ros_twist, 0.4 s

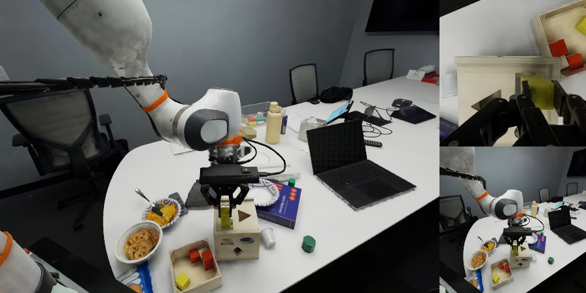R 373 -245 188, -22 -7 -97, -42 91 3, 28. Camera 23 -415 646, 77 38 -51, 42 -91 -5

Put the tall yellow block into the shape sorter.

twist: {linear: {x: 0.003, y: -0.003, z: -0.036}, angular: {x: 0.00, y: 0.00, z: 0.00}}
gripper: {position: 0.000}
